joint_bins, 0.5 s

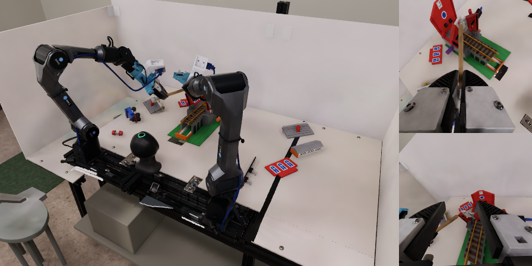R joints 48 90 -54 57 -24 -30, 377 29 370, 84 47 -27, 39 -87 -30, 69. L joints -12 74 -51 -29 39 61, 318 150 292, 48 -41 -77, -76 -63 -14, 8. Camera -543 -509 840, 71 40 -57, 49 -87 0

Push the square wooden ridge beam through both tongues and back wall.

128 128 128 128 128 128 189 137 132 108 128 103 71 0
